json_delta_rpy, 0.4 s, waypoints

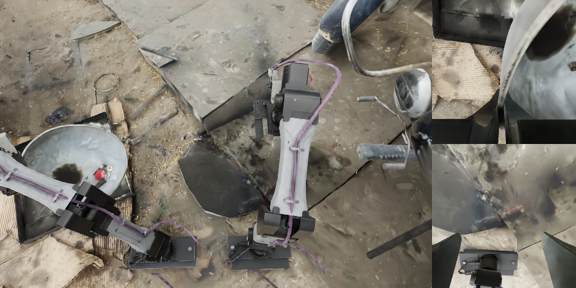R 274 -203 297, 43 1 -90, 3 -100 0, 87. L 152 498 258, 27 25 -93, 56 -82 -6, 3. Camera -111 -36 954, 48 1 -88, -3 -100 -2

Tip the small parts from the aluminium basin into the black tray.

{"right": {"position": {"x": 0.2, "y": 0.1, "z": 0.1}}, "left": {"position": {"x": -13.2, "y": 67.9, "z": -9.5}, "rotation": {"roll": 6.4, "pitch": 2.9, "yaw": 6.3}, "grip": 0.00}}
